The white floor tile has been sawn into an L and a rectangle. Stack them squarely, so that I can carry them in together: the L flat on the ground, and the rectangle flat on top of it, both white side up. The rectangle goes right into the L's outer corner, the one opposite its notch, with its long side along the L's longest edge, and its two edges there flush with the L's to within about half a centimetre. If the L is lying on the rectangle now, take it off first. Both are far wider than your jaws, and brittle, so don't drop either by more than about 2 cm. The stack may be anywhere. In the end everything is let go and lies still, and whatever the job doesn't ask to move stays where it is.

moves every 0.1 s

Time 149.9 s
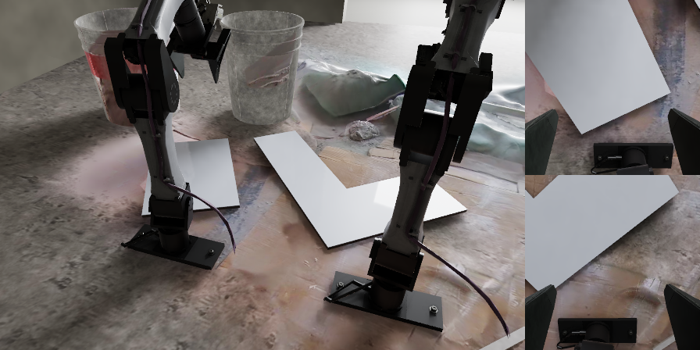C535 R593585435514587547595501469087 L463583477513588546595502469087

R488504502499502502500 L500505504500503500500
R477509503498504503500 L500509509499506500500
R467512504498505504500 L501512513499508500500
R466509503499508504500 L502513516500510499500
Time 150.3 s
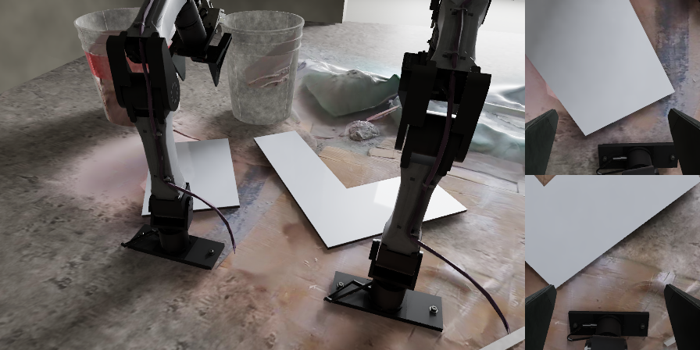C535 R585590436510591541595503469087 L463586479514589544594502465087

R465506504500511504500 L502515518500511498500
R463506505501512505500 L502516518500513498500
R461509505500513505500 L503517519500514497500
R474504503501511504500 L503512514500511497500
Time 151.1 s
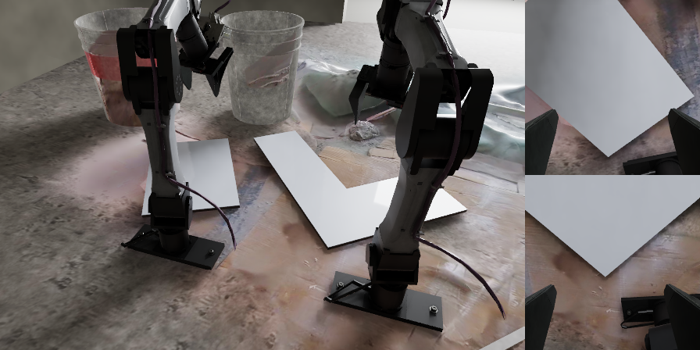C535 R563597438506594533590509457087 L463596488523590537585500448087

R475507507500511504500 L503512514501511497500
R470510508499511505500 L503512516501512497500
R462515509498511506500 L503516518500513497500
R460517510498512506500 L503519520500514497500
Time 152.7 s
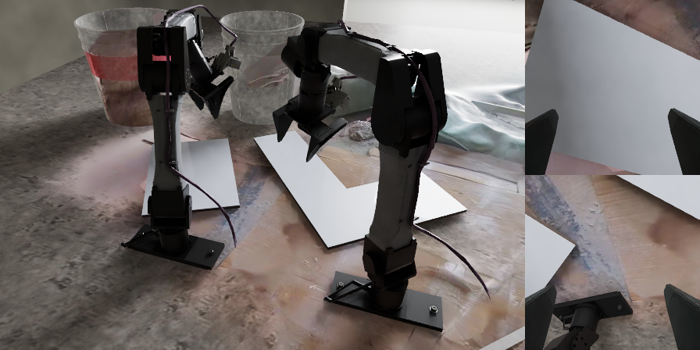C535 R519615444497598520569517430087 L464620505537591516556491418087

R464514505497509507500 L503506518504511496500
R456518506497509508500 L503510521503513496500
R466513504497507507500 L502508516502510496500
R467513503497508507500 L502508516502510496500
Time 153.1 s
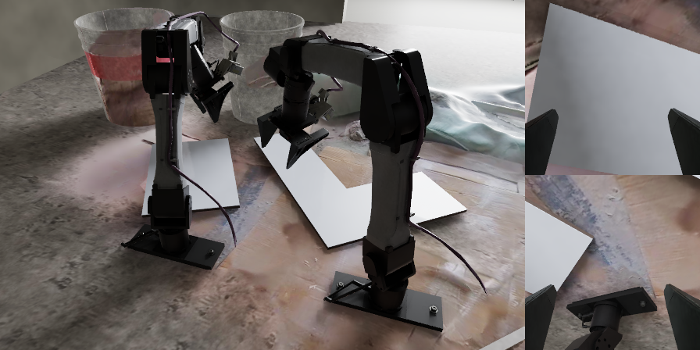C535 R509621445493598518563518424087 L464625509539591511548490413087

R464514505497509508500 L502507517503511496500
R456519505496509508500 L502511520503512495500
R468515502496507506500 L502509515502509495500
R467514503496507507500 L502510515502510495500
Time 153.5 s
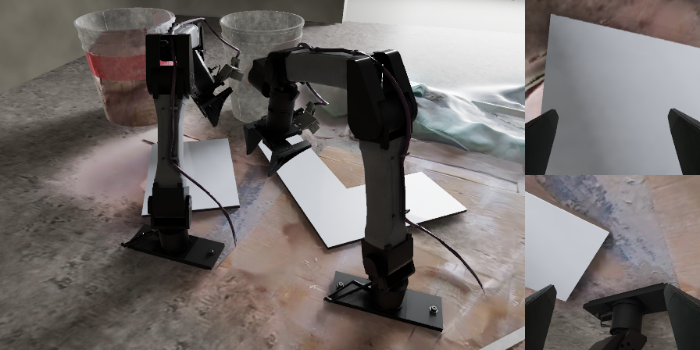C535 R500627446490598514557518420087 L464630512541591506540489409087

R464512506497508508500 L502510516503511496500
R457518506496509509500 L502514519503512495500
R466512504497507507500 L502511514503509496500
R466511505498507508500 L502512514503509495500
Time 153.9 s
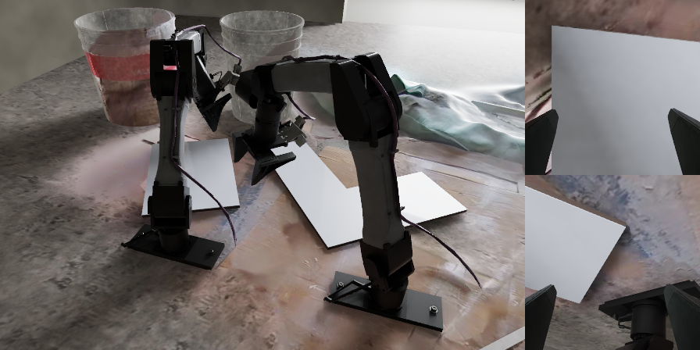C535 R491634447486598511551517415087 L464635514542591501530487406087

R463512507498508508500 L502511514503510495500
R460518506497508508500 L502514515502511495500
R466515504497506507500 L502513513502509496500
R470510505498506507500 L502510512503508496500
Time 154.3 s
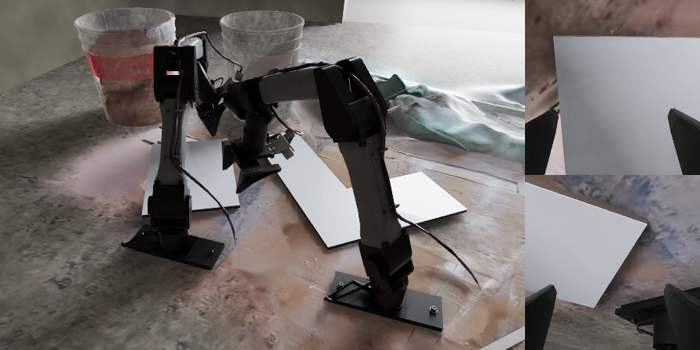C535 R482641448482598510543517411087 L464641517543590495520485403087

R474507505499506507500 L502506511503507496500
R475508505499505507500 L502505510503507496500
R478508503498504506500 L502506509502506496500
R482508501498503504500 L502505508502505496500
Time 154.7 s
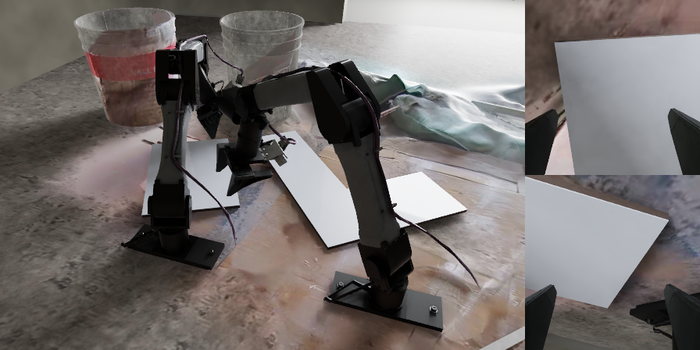C535 R477644450478597510538518409087 L464644518543590492514485402087

R484507500498502504500 L503504508502504496500
R484505500499502504500 L503503508502503496500
R485504500499502504500 L503502507502503496500
R486506499499502503500 L503502507502503496500
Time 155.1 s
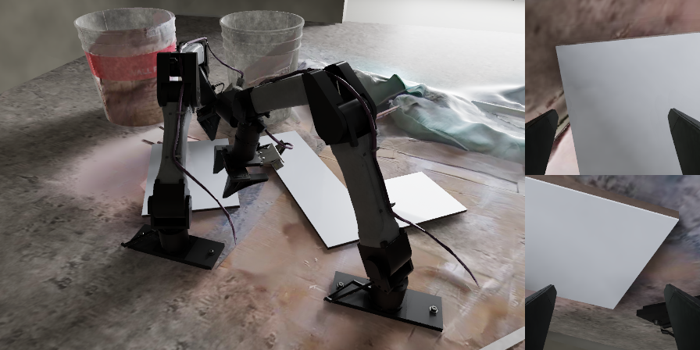C535 R474646450476597510535518408087 L464646519543590491511485402087

R486507499498501503500 L503502507502503496500
R489506499 L503501507502502496500
R491504499 L503500506502501496500
R491500500 L503499505502501496500
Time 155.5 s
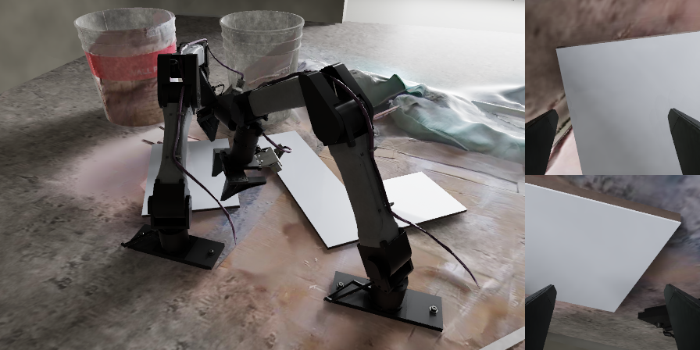C535 R474648450476597509534517407087 L464647519543590490509485402087

R491499500 L503498505502500496500
R491499500 L503498505502500496500
R491499500 L503498505502500496500
R493499500 L502498505502500497500
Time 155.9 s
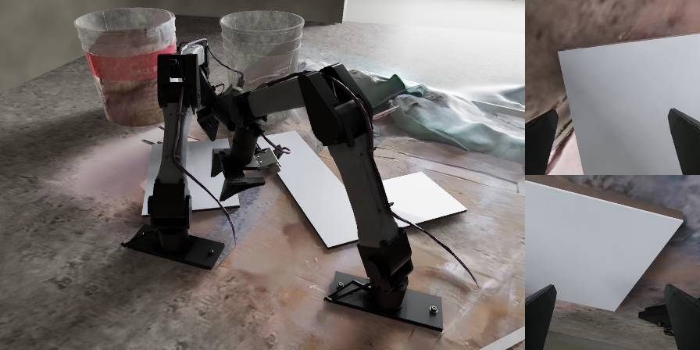C535 R473648450475597508534517407087 L465646519544589491508486401087

R494498500 L501499504
R496497502 L500500502
R497497502
R498497502
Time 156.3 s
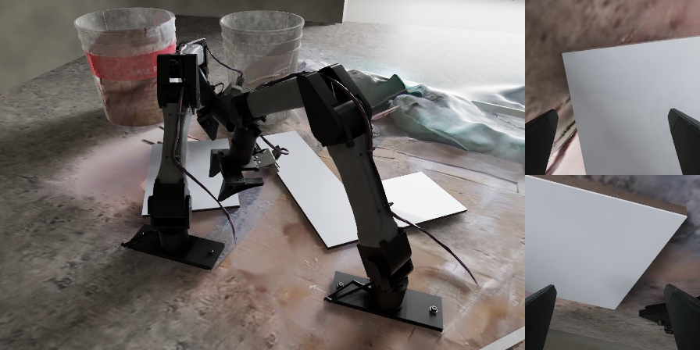C535 R472648450474596508534517407087 L465646520546588491508486401087

R499498501
hold
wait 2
R500506500 L500507500
R501512500 L501513500
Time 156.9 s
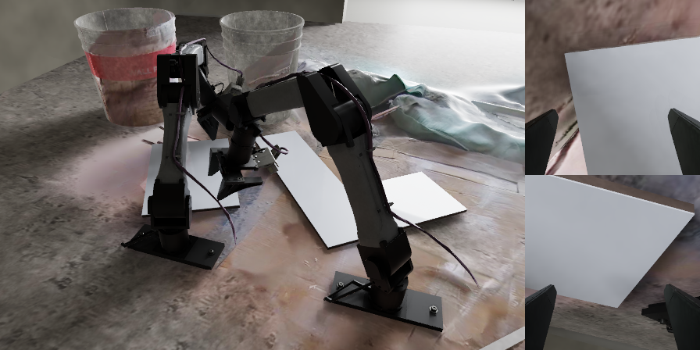C535 R470648451473596510534519408087 L465647521546589493508488401087

R503517498 L501517498
R506521494498500498500 L501516494497500500500
R509520492497500497500 L501510494
R509520491496500496500 L501509495
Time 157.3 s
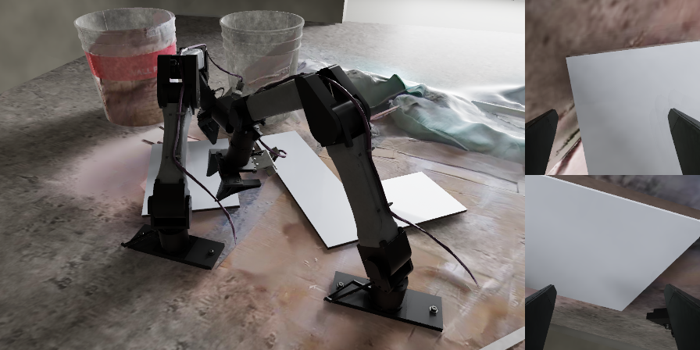C535 R470650452471595512533521408087 L465650521546589492508487401087

R508519492497500497500 L501510495
R508521493497500497500 L501511495
R508522492497500497500 L501511495
R509521492497500496500 L501511495
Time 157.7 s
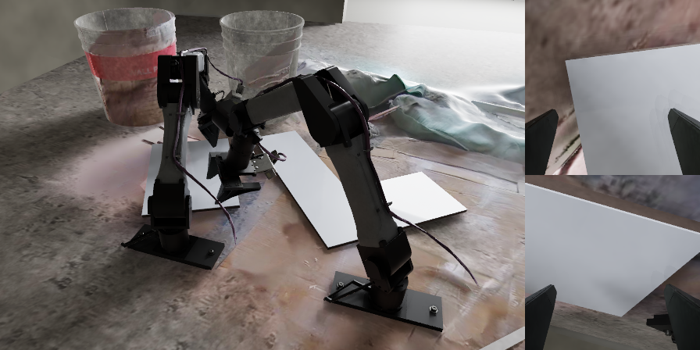C535 R469653452471595512533521408087 L465653521546589493508487401087

R509517492497500496500 L501508495
R509514492497500497500 L501505495
R508512492497500497500 L501504495
R508512492497500497500 L501504495
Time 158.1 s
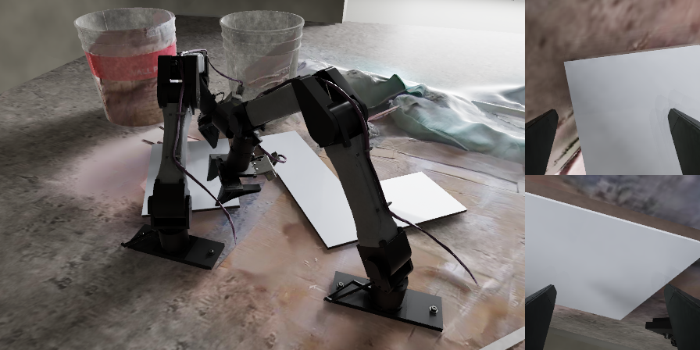C535 R469653452471595511533521408087 L465654521546589492508487401087

R508512492497500497500 L501504495
R508512492497500497500 L501502497
R507509494498500497500
R505506497
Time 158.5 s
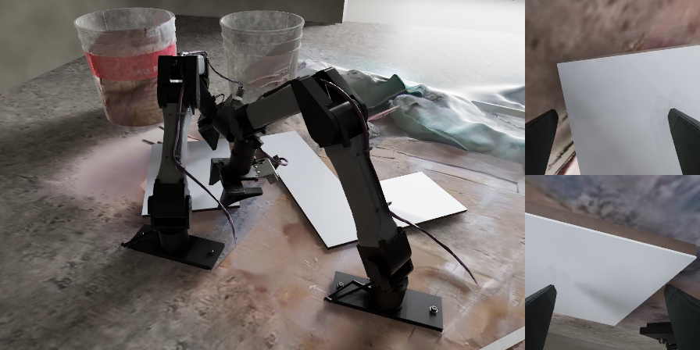C535 R471656450473596509534519408087 L465655520546588491508486401087

R503503499
R502502499
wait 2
L501495497
L501491495
L501494495
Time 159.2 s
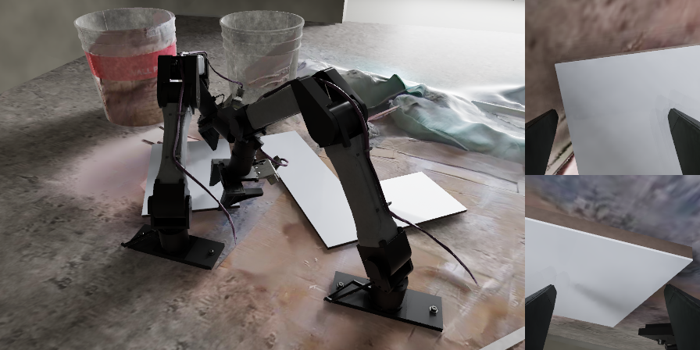C535 R471656450473596509534518408087 L465655520546588491508486401087

L501497496
L501497498
L501497498
L501496498
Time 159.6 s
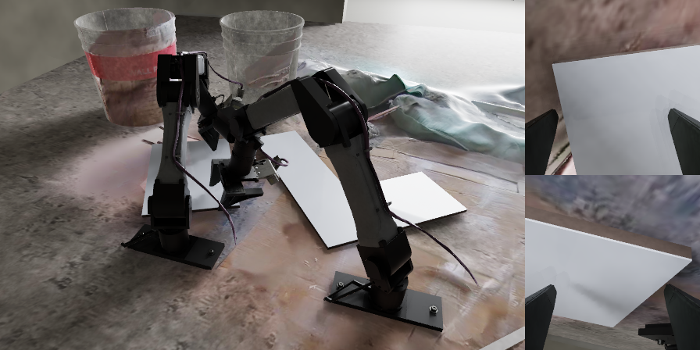C535 R471656450474596509534518408087 L465655519546588491508486401087

L500496498
L500497498
L501496498
L501497498
L500497499
L499497500
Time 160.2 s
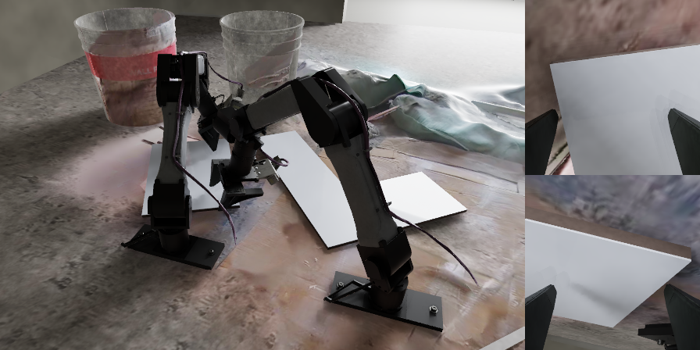C535 R471656450474596509534518408087 L465655519546588491508486401087

L499497500
L500497501
L500497501
L500497501
L499497501
L500497501
L500497501
L500497501
L499497501
L499498501
L500498501
hold
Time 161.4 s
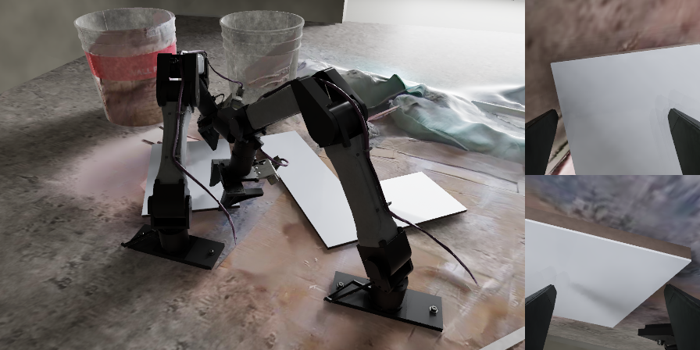C535 R471656450474596509534518408087 L465654519546588491508486401087

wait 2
R500500503 L500500499
R500500506500501500500 L501501497
R500499509 L501501495
R499496513 L501501496499500500500
R499495516502502501500 L502501495
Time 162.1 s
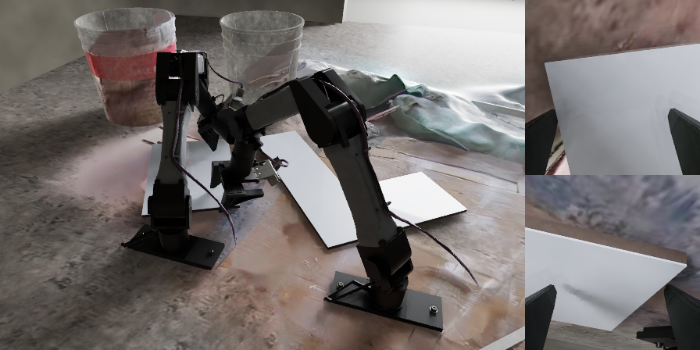C535 R472657450475597507534516407087 L465654518546588491509486401087

R498495515503501502500 L502501495
R498495514503501502500 L502501496
R498495513503501502500 L501501496
R498495513503501502500 L502501496
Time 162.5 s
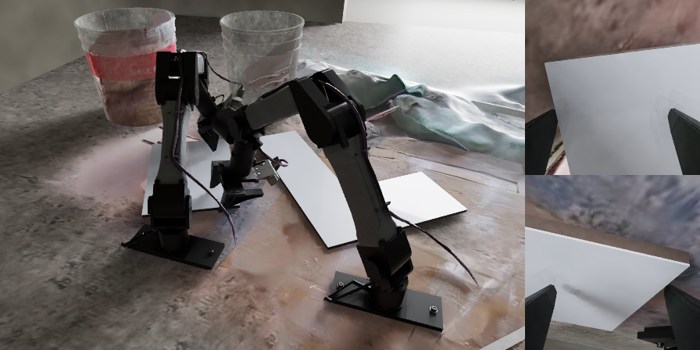C535 R472657450475597507534516407087 L465654518546588492509487401087

R498495513503501502500 L502501496
R498495513503501502500 L502501496
R499495512 L501501497
R500496509 L501501497
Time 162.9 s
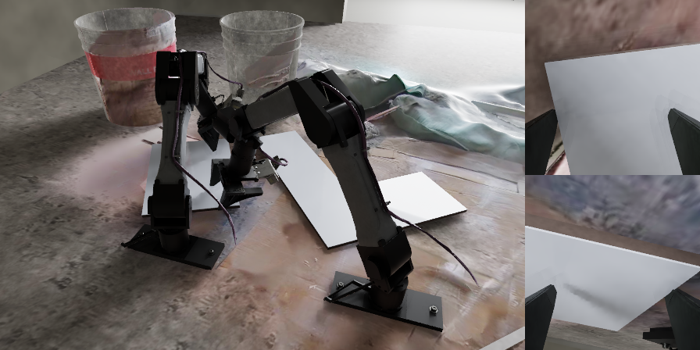C535 R471657452474596509533517407087 L465654518546588492509487401087

R499496505 L501501497
R499496505 L501501497
R500496505 L501501497
R500496505 L501501497
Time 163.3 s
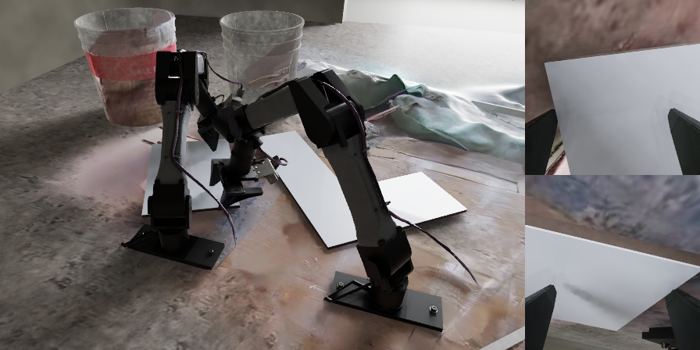C535 R471657452474596508534517407087 L465654518546588492509487401087

R500496505 L501501497
R500496505 L501501498
R500497504 L501501498
R500497504 L501501498
R500497504 L501500498
R500497504 L501500498
R500497504 L501501498
R504494517505505499500 L506503490494499499500
R509491531510509498500 L511505483490498498500
R513486542514512498500 L513506476486498498500
R516481554518514498500 L514508468482497498500
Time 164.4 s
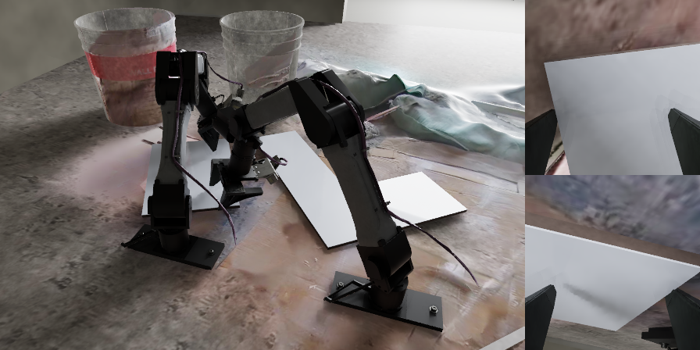C535 R471657452474596508534517408087 L465654518546589492509487401088

R531485550518514492500 L523509466481497496500
R544489547517514488500 L532509463480497494500
R546489546517513487500 L533509462480497493500
R550488545518513487500 L537508461480497494500
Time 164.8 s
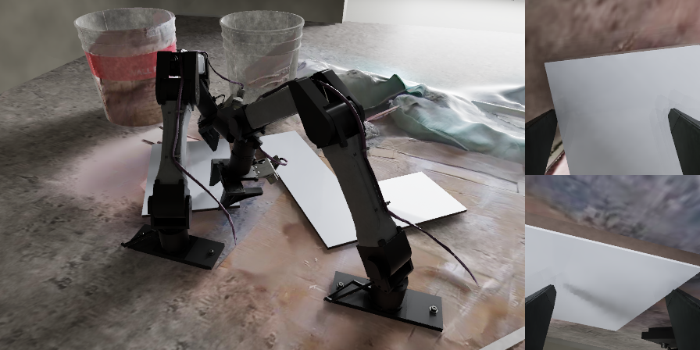C535 R471657452474596508534517408087 L465654518545589492509487401088

R554486544519513487500 L540508460480497493500
R558486543519513486500 L545508458479496494500
R558485542520512486500 L548507457479496493500
R557484541520511486500 L549507456479495493500
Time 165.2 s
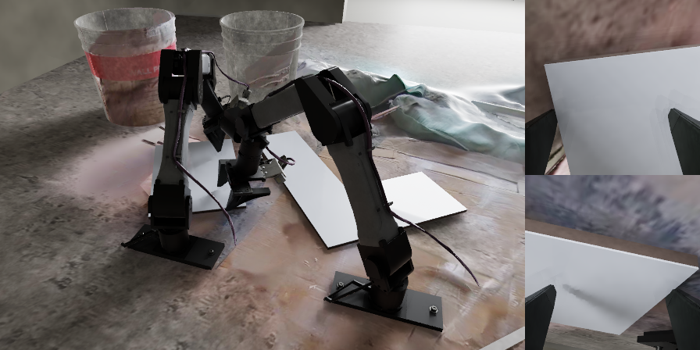C535 R477657451477597509533516407087 L469655517542590493512486402088

R555484540520511487500 L548507456479495492500
R549483541520510488500 L545506457479495492500
R546483541520510488500 L544506457479496491500
R543483540520510489500 L543506457479496491500
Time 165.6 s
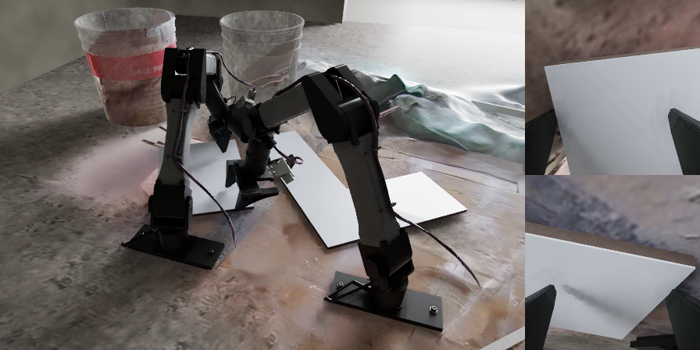C535 R482657451480597509533516407087 L472655516541591493514486402088

R543483540520510489500 L544506456479496491500
R542482540520510489500 L544506456479496490500
R541482539520510489500 L544505456479497490500
R540482539519510489500 L545505456478497489500
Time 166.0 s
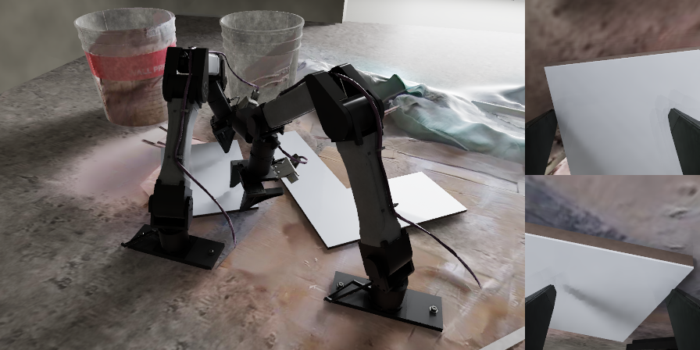C535 R485657450481598510534517407087 L474655515539592493516486402088

R538482539519510490500 L543505456479497489500
R535482540519510490500 L541505457479497489500
R533482540519510490500 L540505457479497488500
R532482540519510491500 L540505458479497488500
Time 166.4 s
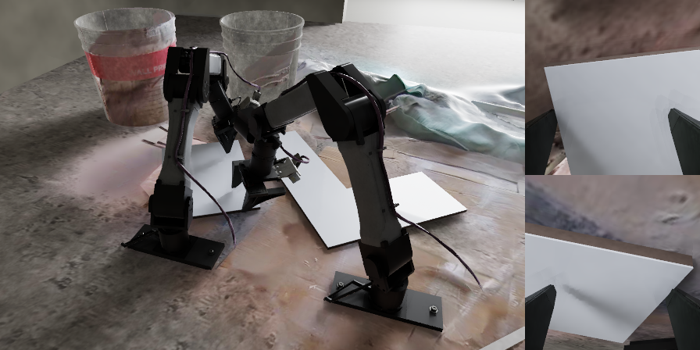C535 R486657450482598511534516407087 L475655515538592493516486402088

R532482540519510491500 L540505458479497488500
R532482540519510491500 L540505458479497488500
R532482540519511491500 L540505458479497488500
R532482540519511491500 L540505458479497488500
R538483541519511490500 L539508459479498488500
R543484541520512489500 L538510460479499489500
R547483539520512488500 L543510458479498489500
R550483538520512487500 L548510455478497490500
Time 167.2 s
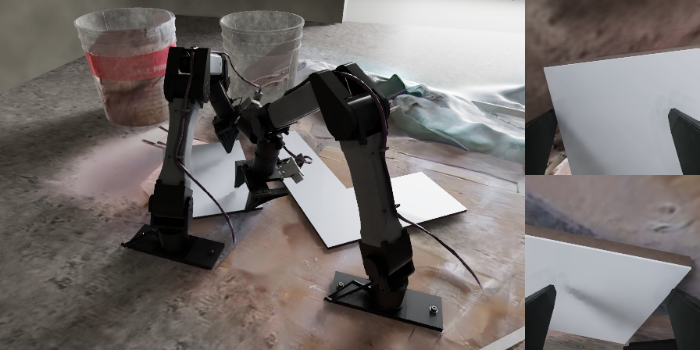C535 R489657450482598512533517407087 L476655515538592493517486402088

R552482536520511486500 L552509453478496491500
R554482534520511486500 L557508452478495491500
R555481532520510486500 L560508450477495491500
R546481533519510488500 L555507451477496489500
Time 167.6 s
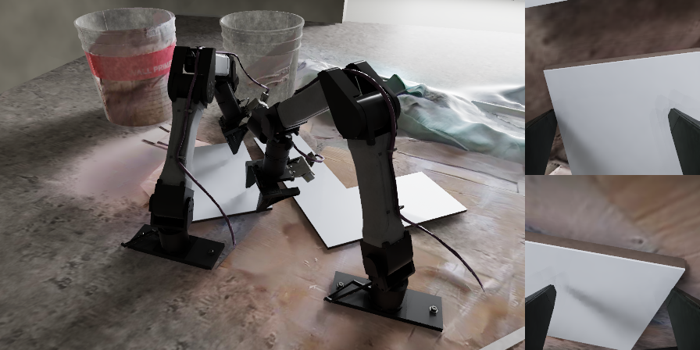C535 R496657450486598514533518407087 L480655514535593493520485403088

R544481532519509488500 L555506451477496489500
R543481530519509488500 L556506451478496489500
R540481530519509489500 L553506452478496488500
R538481529518509489500 L554505452478496488500
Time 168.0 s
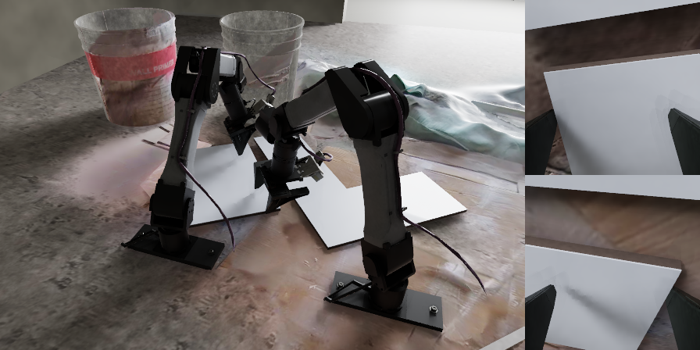C535 R502657449490598515533518407087 L484655512532595493524485404088

R534481529518508490500 L553504453478496487500
R534481527517508490500 L554504453479497488500
R534482526517508490500 L554504453478497487500
R532482526517508491500 L554504453478497487500
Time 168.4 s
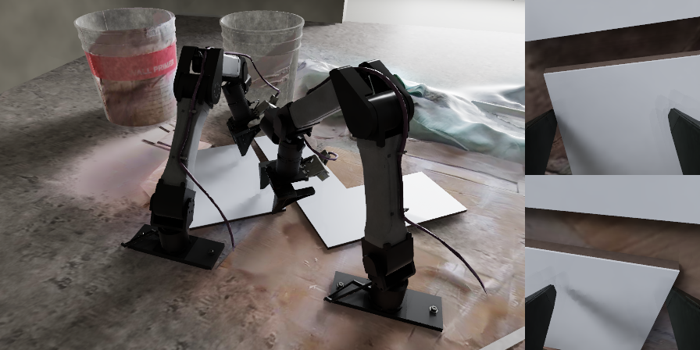C535 R507657449493598516534518408087 L486655511530595493526485405088

R531482525516508491500 L554504454479497486500
R526481526516507492500 L551504455479497486500
R525482526516506493500 L550504455479497486500
R525483524515505494500 L550504455479497486500
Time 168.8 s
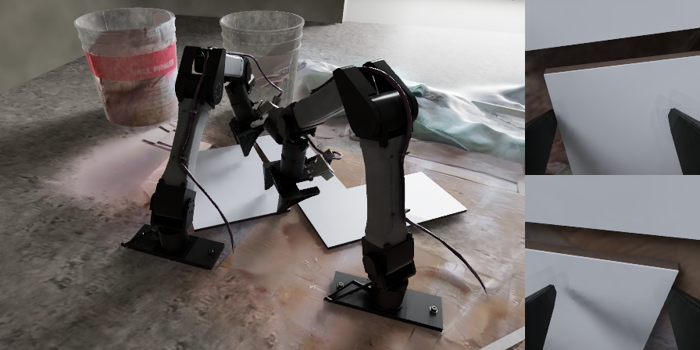C535 R509657448495598517534518408087 L488655511529596493527485405088

R524483523515505494500 L550504455479497486500
R521483523514505494500 L549504455480498485500
R518483524514506495500 L547504456480498485500
R516483524515506495500 L546504456480498485500
